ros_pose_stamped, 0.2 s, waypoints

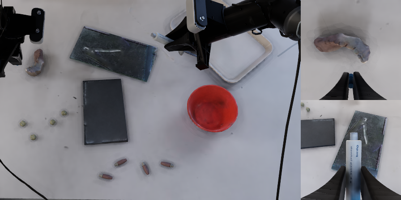R 407 -68 113, 2 77 -63, 100 0 4, 16. L 385 279 50, -1 -2 -100, -100 -5 1, 5. Camera 4 8 704, 41 -5 -91, 2 -100 6
right_pose: {position: {x: 0.4075, y: -0.0677, z: 0.1133}, orientation: {x: -0.633, y: -0.645, z: -0.314, w: 0.291}}
right_gripper: {position: 0.0161}
left_pose: {position: {x: 0.3848, y: 0.2786, z: 0.0505}, orientation: {x: 0.725, y: -0.689, z: 0.004, w: 0.013}}
left_gripper: {position: 0.0054}

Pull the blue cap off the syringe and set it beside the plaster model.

right_pose: {position: {x: 0.4074, y: -0.0677, z: 0.1129}, orientation: {x: -0.631, y: -0.648, z: -0.312, w: 0.291}}
right_gripper: {position: 0.0000}
left_pose: {position: {x: 0.3873, y: 0.2857, z: 0.0336}, orientation: {x: 0.728, y: -0.686, z: 0.006, w: 0.006}}
left_gripper: {position: 0.0000}
